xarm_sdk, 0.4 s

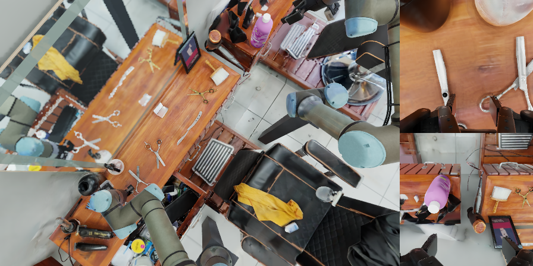R 374 -525 430, 48 2 -88, 0 100 2, 87. L 537 462 44, 0 0 -100, -22 -98 0, 49. Camera 295 181 1221, 11 -15 -98, -82 -57 0
right.set_servo_cartesian([373.8, -525.1, 430.0, 178.6, 28.4, 179.1])
right.set_gripper_position(848)
left.set_servo_cartesian([537.2, 461.6, 43.8, 179.9, 0.1, -12.5])
left.set_gripper_position(477)

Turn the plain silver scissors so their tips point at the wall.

left.set_servo_cartesian([537.0, 383.1, 39.0, 179.8, 0.2, -31.5])
left.set_gripper_position(469)
